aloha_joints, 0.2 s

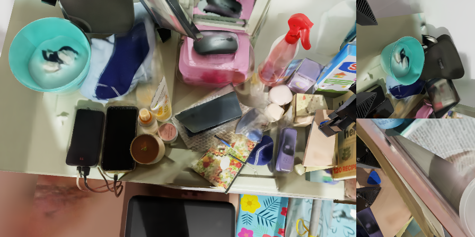R joints 46 -128 -39 -113 76 -66 0, 358 -313 69, -1 -2 -100, -74 67 -1, 32. L joints 26 25 76 -151 8 73 -86, 268 447 227, 76 -30 -58, -38 -93 0, 103. Camera 177 30 731, 24 2 -97, 9 -100 0
[0.457, 0.444, 1.318, -2.628, 0.148, 1.272, -1.501, 1.00, 0.803, -2.237, -0.678, -1.980, 1.332, -1.151, 0.003, 0.31]

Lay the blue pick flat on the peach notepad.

[0.457, 0.444, 1.318, -2.628, 0.148, 1.272, -1.501, 1.00, 0.773, -2.235, -0.683, -1.983, 1.324, -1.175, -0.009, 0.32]
